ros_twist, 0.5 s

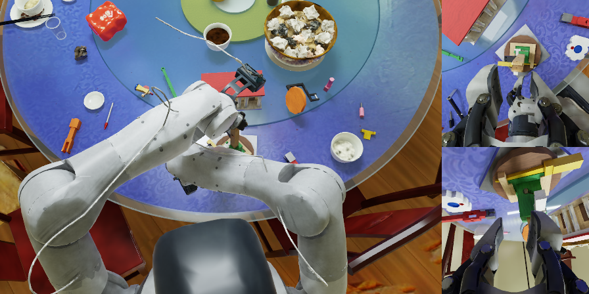R 402 -15 136, 31 -32 -89, 85 52 11, 28. L 464 -52 313, 39 -27 -88, -68 -73 -7, 34. Camera 58 -22 1139, 36 1 -93, 1 -100 -1

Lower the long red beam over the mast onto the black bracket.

right_twist: {linear: {x: -0.088, y: -0.092, z: 0.021}, angular: {x: 0.43, y: -0.05, z: -0.55}}
right_gripper: {position: 0.046}
left_twist: {linear: {x: 0.000, y: 0.000, z: 0.000}, angular: {x: 0.00, y: 0.00, z: 0.00}}
left_gripper: {position: 0.035}
